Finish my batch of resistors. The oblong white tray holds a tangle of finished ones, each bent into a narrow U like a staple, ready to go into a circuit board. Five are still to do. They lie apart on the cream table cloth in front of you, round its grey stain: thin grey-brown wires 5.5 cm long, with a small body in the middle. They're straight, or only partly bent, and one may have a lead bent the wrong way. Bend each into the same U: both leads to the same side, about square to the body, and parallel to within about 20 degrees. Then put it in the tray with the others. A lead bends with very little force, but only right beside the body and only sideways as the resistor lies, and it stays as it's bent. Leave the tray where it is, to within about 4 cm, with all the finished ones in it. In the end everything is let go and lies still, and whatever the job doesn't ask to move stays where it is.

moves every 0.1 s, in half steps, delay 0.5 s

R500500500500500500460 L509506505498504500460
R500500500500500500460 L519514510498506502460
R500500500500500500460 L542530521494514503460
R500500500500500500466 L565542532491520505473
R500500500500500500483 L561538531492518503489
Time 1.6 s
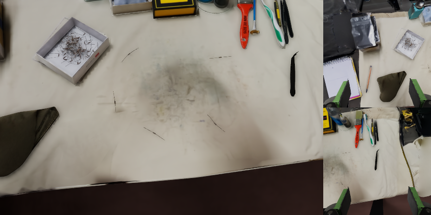C567 R587617342498589545600502500087e575570194 L411612342500587549600499500087e427571193

R500500500500500500489 L566542538492520503500
L570544541490522503500
L577546544490524503500
L564534536492520501500
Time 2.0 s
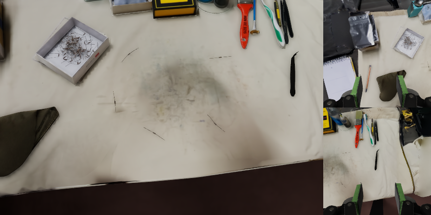C567 R587617342498589545600502500047e575570194 L414615343501588547600501497047e426569194

L564534538492520501500
L568532540492522503500
L577538544490526503500
L564528538492520501500
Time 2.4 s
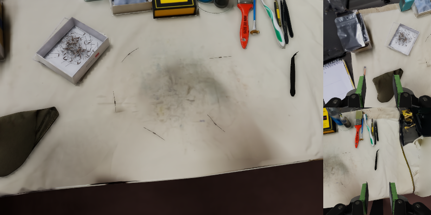C567 R587617342498589545600502500035e575570194 L423622348503591542599503487044e422563200

L567532542490522501500
L569534545490522503500
L579540548490526503500
L566532540492520501500
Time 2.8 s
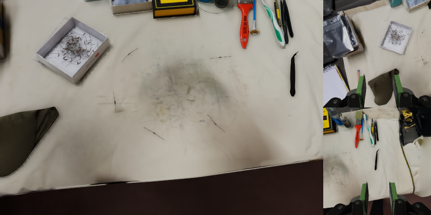C567 R587617342498589545600502500035e575570194 L433630352505593537597504476044e420556210

L568534540490520501500
L571536543490522501500
L579540546490524503500
L566532540492520501500
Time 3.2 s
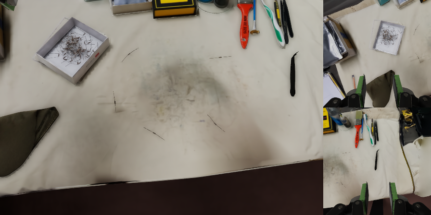C567 R587617342498589545600502500035e575570194 L442636357507595532594504467044e419551220

L569536543490520501500
L571538543490522501500
L581542546488526503500
L568532540492520501500
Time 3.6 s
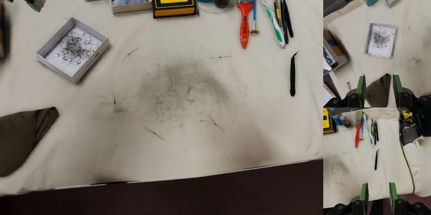C567 R587617342498589545600502500035e575570194 L449641361508596527591504459044e420547231

L572536541492520501500
L574538541492522499500
L582542540492526499500
L568534534492520499500
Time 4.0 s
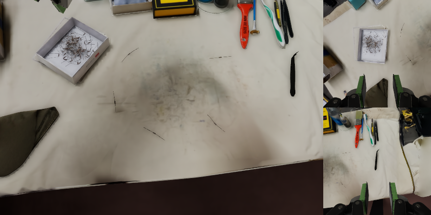C567 R587617342498589545600502500035e575570194 L458647365508597521586504450044e422545243

L573536531494520497500
L579538528497522496500
L587542527499526494500
L570532521500522496500
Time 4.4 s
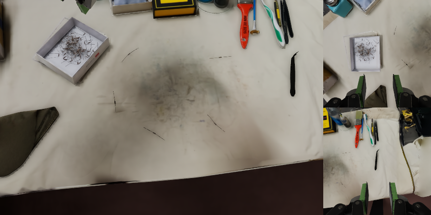C567 R587617342498589545600502500035e575570194 L467653369508598516581503441044e426544255

L573534515501522494500
L579534512503524492500
L590538509505526489500
L572530507505522491500
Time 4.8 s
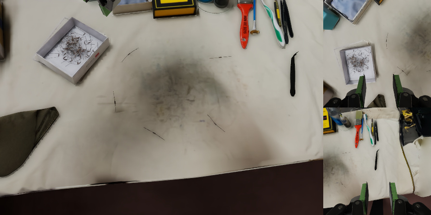C567 R587617342498589545600502500035e575570194 L477659372510599513574501433044e429545264

L574532507505522491500
L578534507505524491500
L590538507507526489500
L574532507505522491500
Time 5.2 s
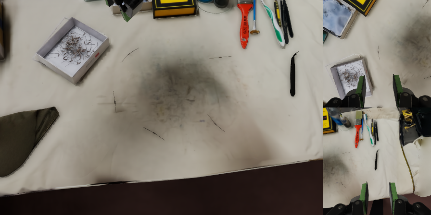C567 R587617342498589545600502500035e575570194 L487665374514598513566500425044e433546271

L576534505505522491500
L580536508505524491500
L590540507507526489500
L576532507505522491500
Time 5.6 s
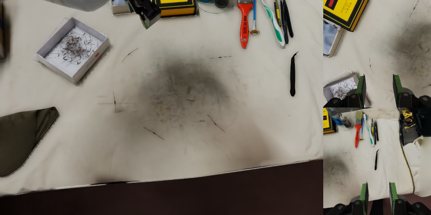C567 R587617342498589545600502500035e575570194 L497671373519597513558500418044e436548276

L578536507505522491500
L582536508505524489500
L590540507508526487500
L574532507505520491500
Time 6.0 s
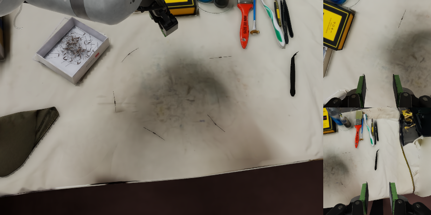C567 R587617342498589545600502500035e575570194 L507676373525596514548500412044e440551282

L574536507505520491500
L577536509507522489500
L588540509508526487500
L569532508505520491500
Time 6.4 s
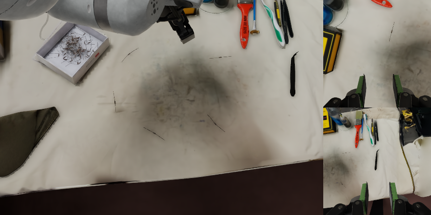C567 R587617342498589545600502500035e575570194 L518682373530594513537501407044e444554288

L563538510505518491500
L555538513505516491500
L553538512505516491500
L545534509503512492500
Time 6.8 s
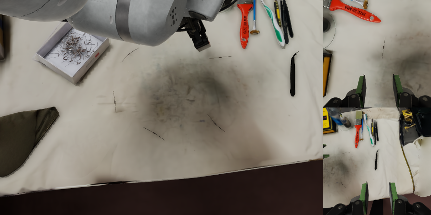C567 R587617342498589545600502500035e575570194 L529688372535593512527503404044e447559295

L535530510503510494500
L527526511503506494500
L523522511503506494500
L519518508502506496500
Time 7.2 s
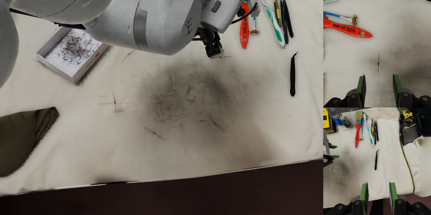C567 R587617342498589545600502500035e575570194 L537695372539591511518504402044e451565301

L517516506502506496500
L513510508502504496500
L511510507
L509512507
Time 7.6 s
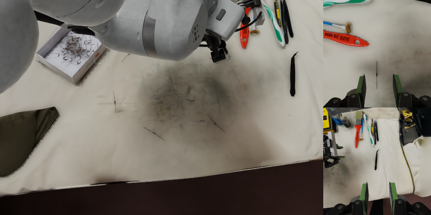C567 R587617342498589545600502500035e575570194 L540700372541591510515504401044e452569305

L509512505
L509508505
L509502505
L509498507
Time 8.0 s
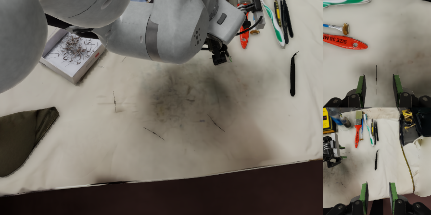C567 R587617342498589545600502500035e575570194 L541702372541591510515504401044e453571307

L507496507
L507496505
L507496505
L505498505
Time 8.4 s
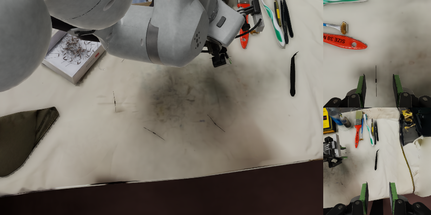C567 R587617342498589545600502500035e575570194 L541704372541590510515504401044e453572307

L503500504
hold
hold
hold
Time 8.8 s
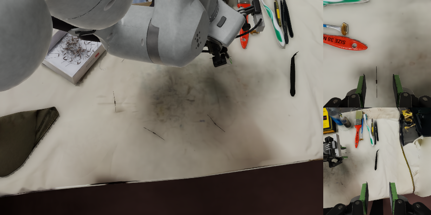C567 R587617342498589545600502500035e575570194 L542703373542590510514505401044e453572308

hold
hold
hold
hold
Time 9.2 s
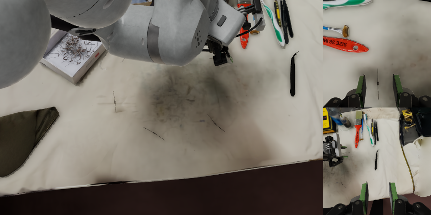C567 R587617342498589545600502500035e575570194 L542703373543590510514505401044e453572308

L494508501
L492516503
L492520503
L492524503500502500473
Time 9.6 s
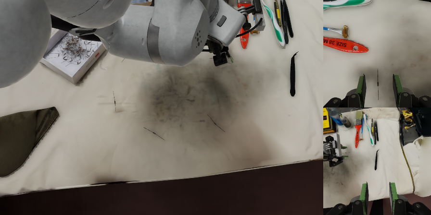C567 R587617342498589545600502500035e575570194 L543703373543590510513505401044e453573309

L494524503500502500473
L496520503500502500473
L500514502500502500489
L502508502
L502506500
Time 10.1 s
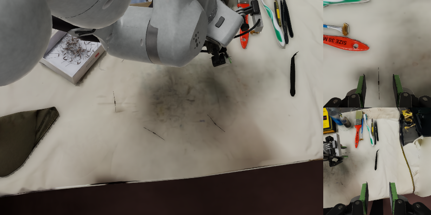C567 R587617342498589545600502500035e575570194 L541706374542590510513505401044e453574310

L502504500
L500506500
L500506500
L500506500
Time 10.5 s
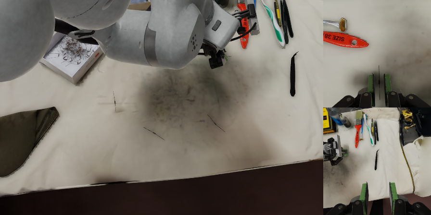C567 R587617342498589545600502500035e575570194 L541708374542590510513505401017e453575311

L500506500
L500506500
L500508500
L500508500
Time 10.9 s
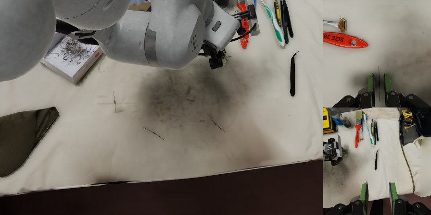C567 R587617342498589545600502500035e575570194 L541709374542590510513505401017e453576311

L498508500
L498508498
L498508498
L498508498
L498508498
L498508498
L498508498
R498502502502498502500 L498508498498500500486
R496504502503496504500 L498508498498500500486
R491510505509490507500 L498508498500500500487
R487514508515484512500 L496508498
R478520512524476519500 L496508498
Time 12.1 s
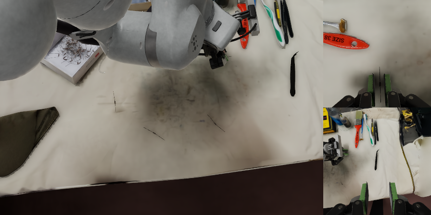C567 R587617342498589545600502500035e575570194 L541709374543590510512505401017e453576312

R469524510529472524500 L496508498
R461524509535468528500 L496510498
R453524506539464531500 L496510498498500502490
R449522504540464533500 L496510498
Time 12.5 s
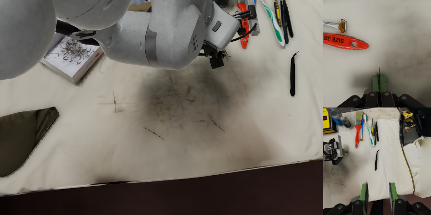C567 R588619343495588547600504503035e577571193 L541709374543590510512505401003e453576312

R447518504540462533500 L496510498
R447516506540462533500 L495502495
R447514508540464533500 L495494495
R448512510540464533500 L497476494498494500500
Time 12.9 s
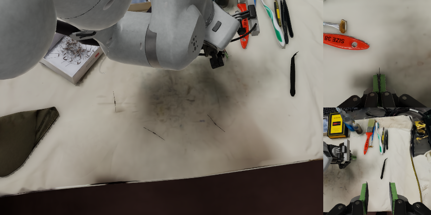C567 R586624346481581555598513516035e584573192 L541709374543590510512505401003e453576312

R448510510542464533500 L497458492496490500500
R450508510542466533500 L501434488492480497500
R452506512542468533500e582542522 L504410482491468493500
R456508513541470531500e591550527 L505392474487458490500
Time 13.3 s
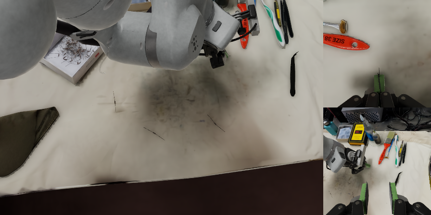C567 R581630348457565562589523538035e599581191 L542709374543590510512505401000e453576312

R460512513539470529500 L502386466485450490500
R464512516539468531500 L499388460485446490500
R465504520538468533500 L497390455485444490500
R467496522540466535500 L497392455485444490500
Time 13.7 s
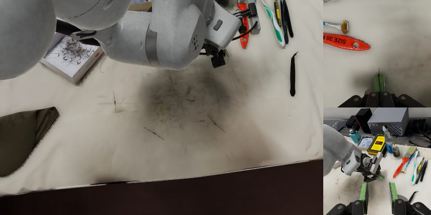C567 R577634350438547563578528556035e611586193 L543706375544589511518503402000e453575310

R467492522540466537500 L495394457487442490500
R469490522540466537500 L492394463487442490500
R471492521540466535500 L492394463487440488500
R473494521540466535500 L492392463488440486500
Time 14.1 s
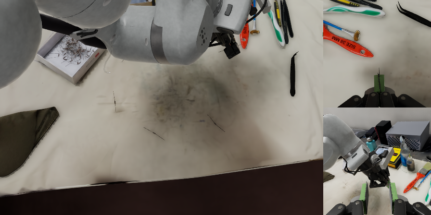C567 R572641350424529558565526572035e624592199 L546694373547587515540494409000e452568304

R473498521540466535500 L492390463488440486500
R475500521540468535500 L492390463486440486500
R477500523538470533500e555608599 L492388463486442486500
R481498522535474530500e541588594 L493390461486444486500
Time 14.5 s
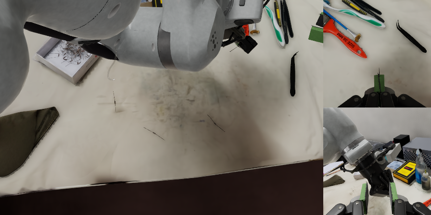C567 R567644352412508546547521586035e639604210 L549683369547586521562485423000e454562295

R483498520529478526500 L493394461486446486500
R492490517520486519500 L486416464487458488500
R496484514514492516500e513516544 L488422466487464488500
R499480508512496514500e508502531 L488430468487468488500
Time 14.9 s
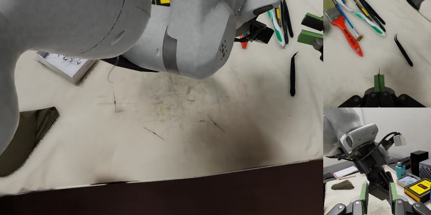C567 R563648354405488530529511595035e648616222 L551672366545585529580477444000e455557284

R502482504510498513500 L490432469489470491500
R500488500507498509500 L489440471491476493500
R500490500505498507500e504478519 L491444471491478493500
R500488500503500504500e502472518 L491448473491482493500
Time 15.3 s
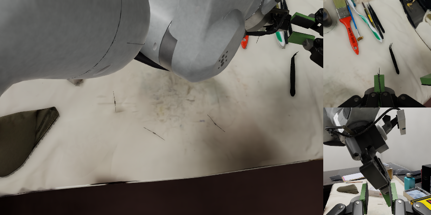C567 R561650356404479519518504598035e653624233 L553662364542584534588470463000e454553276

R498492500 L493448475493484493500
R496494498 L493448477493484493500
R496496498 L492450479493486493500
R498496498e500470514 L496452479493488493500
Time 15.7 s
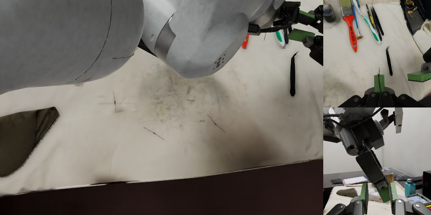C567 R561649357405474517517501598035e654624236 L554658362541584537591467474000e453552274

R500496500e500474514 L500452482495490495500
L498456484495492495500
L496458485495492495500
L493460487497492496500
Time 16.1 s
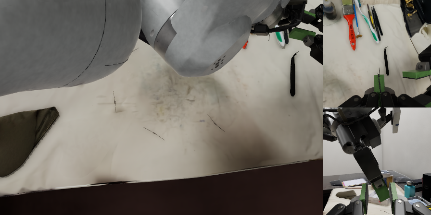C567 R561648357405473517517500598035e654621238 L555656361540584538592466479000e452551272

R502496502 L492460487497492496500
L492460487497492496500
L492460487495494495500
L492464487496496498500
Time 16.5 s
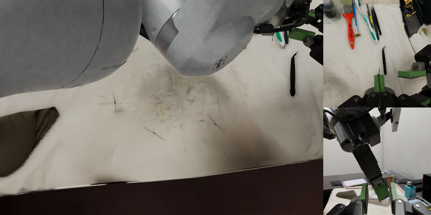C567 R561648356405473516517500599035e654618239 L555655360540584538592465480000e452551272

L493474489
L495488491
L495502493
L497510496
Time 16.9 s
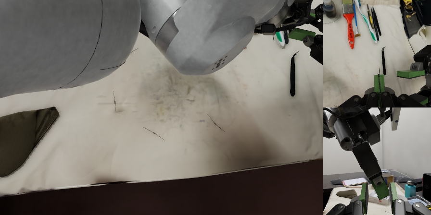C567 R561648356405474517517500599035e654617239 L555653360540584538592464482000e451550271

L498510500
L502504502
L504500502
L505498505
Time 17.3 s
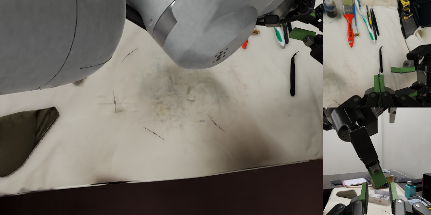C567 R561648356405473517517500599035e654617239 L554649359540584537592463484000e448549270

L505498505
L504500502
L504500502
hold
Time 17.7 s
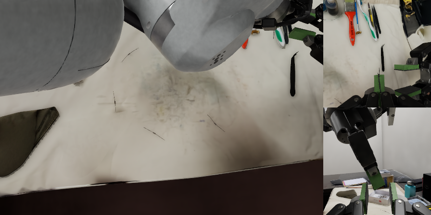C567 R561648356405473517517500599035e654617239 L554650358540584537592464484000e448549270

hold
hold
hold
hold
hold
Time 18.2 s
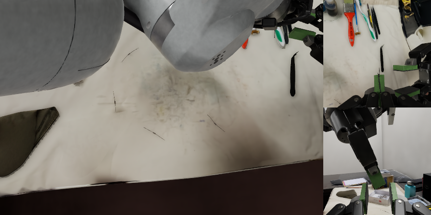C567 R561648356405473517517500599035e654617239 L554650358540584537592463484000e448549270

hold
hold
R492506501
R484508502
R479510504
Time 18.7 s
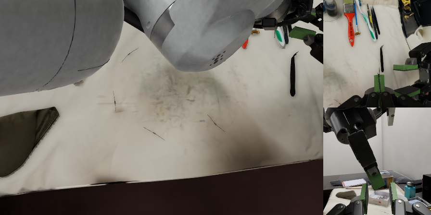C567 R561648357405472516517500599035e654618240 L554650358540584537592463484000e448549270

R475512505
R473512505
R473514507e503496523
R475512503e502492518
R478512501
R482512500
R486510498
R488508499
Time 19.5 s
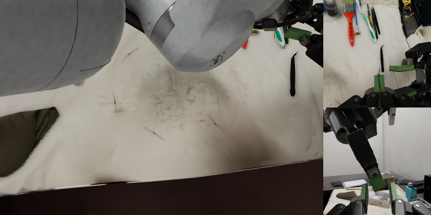C567 R559648357405472516516500599035e654619241 L554650358540584537592463484000e448549270

R490508499
R490508499
R490508499
R490508497
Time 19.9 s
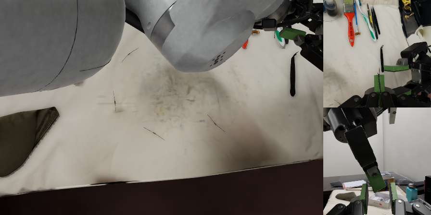C567 R557649357406471515516500599035e654619242 L554650358540584537592463484000e448549270

R493506495
R495506495
R498504496
R500504498
R502504498
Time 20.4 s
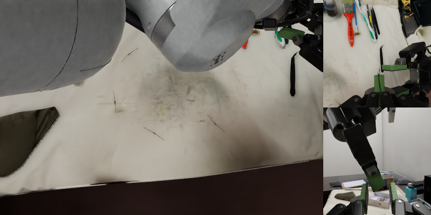C567 R556649358406471517517500598035e654619243 L555650358540584537592463483000e448549270

R502504498
hold
hold
hold
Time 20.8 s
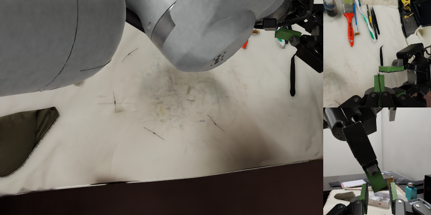C567 R556650357406472517518500598035e654619243 L555650358540584537592463483000e448549270

hold
hold
hold
hold
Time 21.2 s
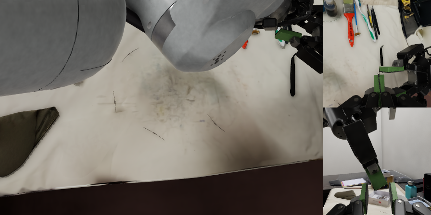C567 R556650357405473517518500598035e654618243 L555650359540584537592463484000e448549270

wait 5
R496500503
R491504505
R485506506
R481510510
R478512512
R474514511
R479512510e503506523
R479512510e503506523
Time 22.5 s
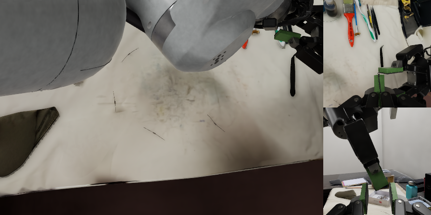C567 R555650357405473516517500599035e654618243 L555650359540584537592463484000e448549270

R479512510
R481512508
R481514506
R481514504
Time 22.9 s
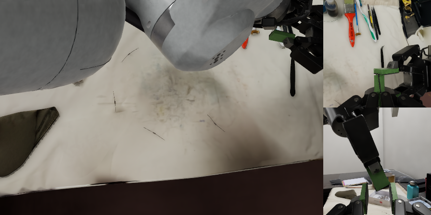C567 R552651357405473516516500599035e655618246 L554650359540584537592464484000e448549270

R484512502
R488512501
R492510501e501500506 L498500504
R494508503e500500504 L498500504
